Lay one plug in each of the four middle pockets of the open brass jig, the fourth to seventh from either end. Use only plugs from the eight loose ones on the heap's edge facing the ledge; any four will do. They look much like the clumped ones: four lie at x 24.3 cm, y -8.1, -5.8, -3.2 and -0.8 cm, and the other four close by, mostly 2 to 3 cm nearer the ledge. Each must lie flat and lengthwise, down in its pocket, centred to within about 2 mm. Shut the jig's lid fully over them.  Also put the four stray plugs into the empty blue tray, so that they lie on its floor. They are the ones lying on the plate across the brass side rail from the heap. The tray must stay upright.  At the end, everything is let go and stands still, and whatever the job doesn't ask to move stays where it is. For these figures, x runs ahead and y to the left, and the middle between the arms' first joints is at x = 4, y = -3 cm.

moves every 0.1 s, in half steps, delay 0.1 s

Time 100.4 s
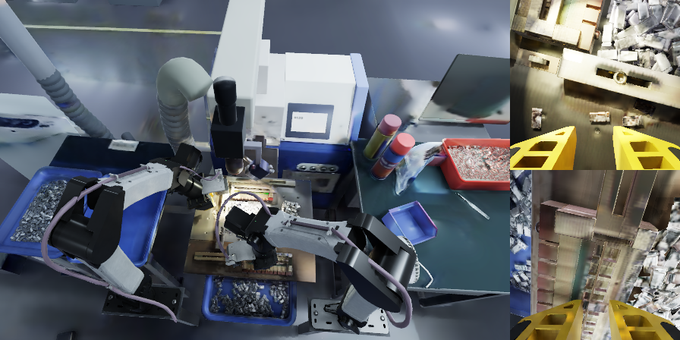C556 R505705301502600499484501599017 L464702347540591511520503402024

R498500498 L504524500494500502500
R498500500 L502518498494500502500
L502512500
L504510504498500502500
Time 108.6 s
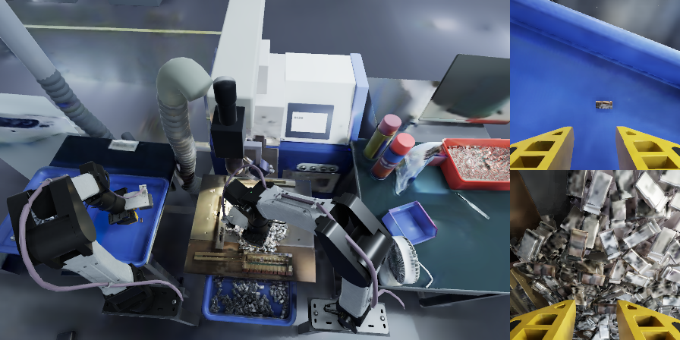C556 R501704317502600499536500593027 L399711340517597517530511405027

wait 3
R500498500
R500494498
R500470500
R498446500
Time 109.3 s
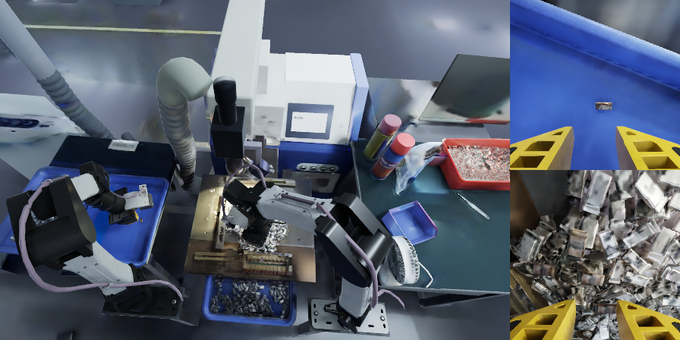C556 R502704317502600499536500593027 L399711340517597517530511405027

R498458508
R487474523507498510500
R489486523507498510500
R489488517506496508500
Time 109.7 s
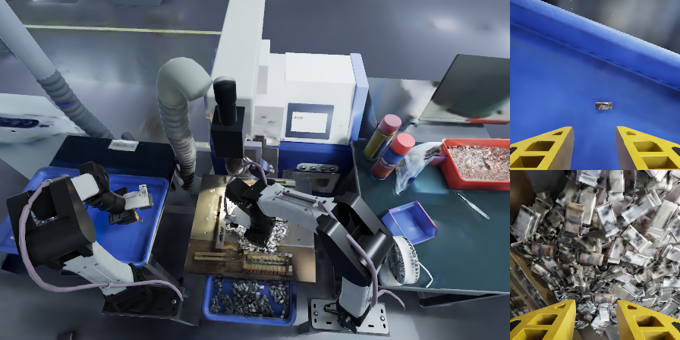C556 R504703317504600497538502593027 L399711340517597517530511405027

R490494509504496506500
R492500504504496504500
R494502502502496504500
R496502500502496504500
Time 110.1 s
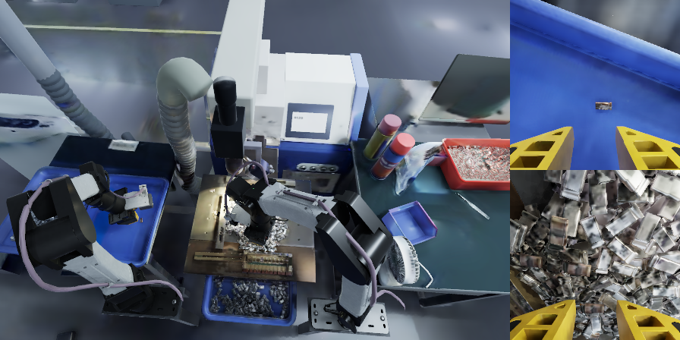C556 R504705318503600497538501593027 L399711340517597517530511405027

R494502502502496504500
R494502500502494502500
R496500500502494502500
hold
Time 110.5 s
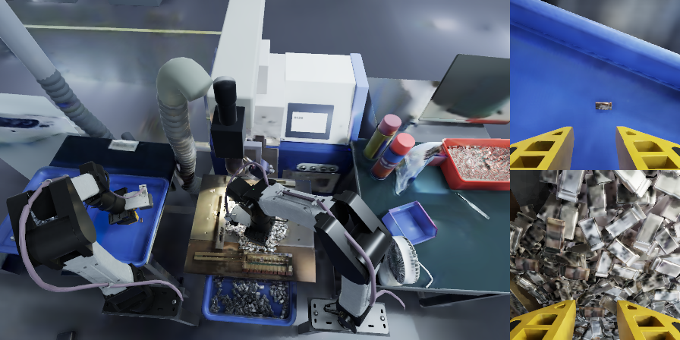C556 R504705319503600498538501593027 L399711340517597517530511405027

R496500500
R496500498
R496500498
R496500498
R496500498
R496500498
R496500498
R496500498
R496500498
R496500498
R496500498
R496500498502496502484 L518486499500502498500
R496500498502496502484 L536472498498504496500
R496502496500496502492 L554458499500506496500
R498502494498496502495 L566452505502508494500
